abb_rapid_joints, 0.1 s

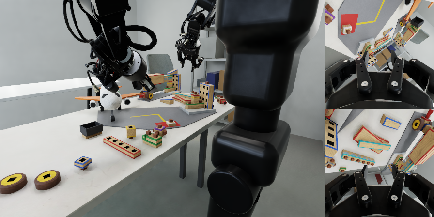R joints 128 -4 -65 99 -103 38 10, 418 -278 215, 44 -45 -78, 90 28 35, 56. L joints -80 56 41 -106 -26 -28 -13, 319 134 193, 37 -80 -47, 79 0 61, 50. Camera -131 587 296, 62 -73 -29, -77 -64 0
T_ROB_R: MoveAbsJ [127.7,-3.8,-64.5,98.5,-102.9,37.8,10.2], vmax, fine, tool0;
T_ROB_R: g_MoveTo 56.2;
T_ROB_L: MoveAbsJ [-80.0,56.0,41.2,-105.7,-26.2,-27.7,-12.7], vmax, fine, tool0;
T_ROB_L: g_MoveTo 50.5;

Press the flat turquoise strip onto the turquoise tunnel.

T_ROB_R: MoveAbsJ [125.8,-5.9,-67.1,101.1,-112.8,38.9,6.6], vmax, fine, tool0;
T_ROB_R: g_MoveTo 57.2;
T_ROB_L: g_MoveTo 51.5;
